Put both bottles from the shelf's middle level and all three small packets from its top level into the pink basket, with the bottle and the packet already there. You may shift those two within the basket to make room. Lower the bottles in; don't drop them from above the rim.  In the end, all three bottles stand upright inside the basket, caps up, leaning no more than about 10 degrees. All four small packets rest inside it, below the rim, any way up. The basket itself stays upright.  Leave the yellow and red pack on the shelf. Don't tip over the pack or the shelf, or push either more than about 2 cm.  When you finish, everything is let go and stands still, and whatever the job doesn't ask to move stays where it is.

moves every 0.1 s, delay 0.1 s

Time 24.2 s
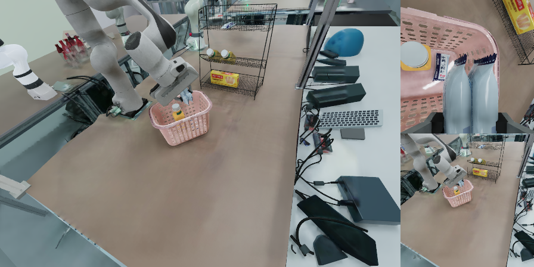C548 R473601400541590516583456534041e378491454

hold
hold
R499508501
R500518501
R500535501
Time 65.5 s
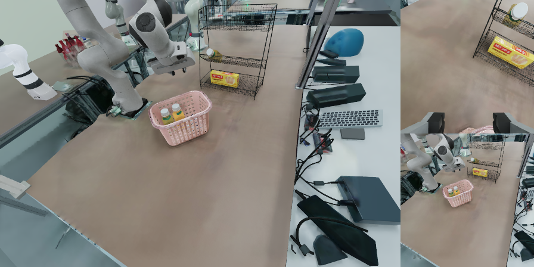C548 R465592444518585549598484492046e369489476

R554479582530528505500e507499491
R552484581527525505500e511499490
R550495577521520505500
R548503574516516505500
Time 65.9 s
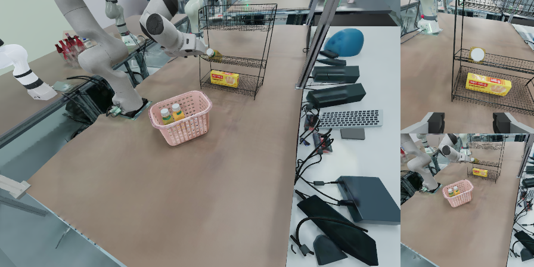C548 R482584471536566566591492459046e370489476

R543510566511510505500
R540514560507507505500
R533514546505504505500
R528513535503503504500
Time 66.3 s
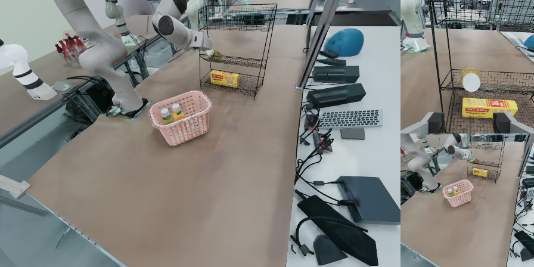C548 R492586489540561568588496452046e375490474

R521509521503502503500
R515506512502502503500
R511503507502502503500
R508502506501502502500
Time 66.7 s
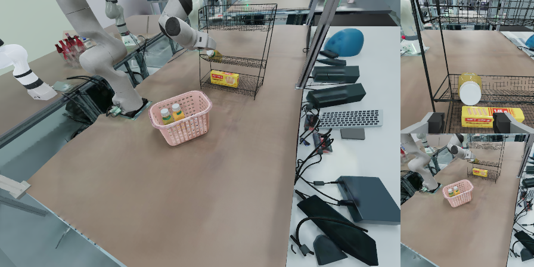C548 R496588493539561569588498452046e380490472

R506501506
R506501506
R505501506
R504501505
